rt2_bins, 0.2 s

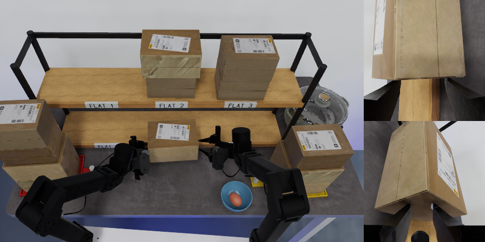R 372 -103 132, 43 81 -40, 63 4 77, 29. L 351 110 112, 75 -42 -50, -57 -6 -82, 58. Camera -246 -16 1084, 61 -1 -79, 2 -100 2

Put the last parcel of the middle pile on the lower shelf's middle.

0 148 128 127 138 129 137 177 148 130 127 128 128 122 90
